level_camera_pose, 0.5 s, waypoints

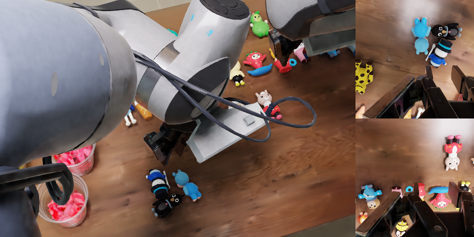R 232 751 564, -1 100 1, -95 0 -33, 48. L -11 765 359, -20 97 -14, -76 -24 -60, 33. Camera 864, 0 87 49, 100 0 0
R558688391499600501405500467048 L497691340480597486424476440033

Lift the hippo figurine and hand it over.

R559685393499600500406499465049 L503694341485598488424481438033
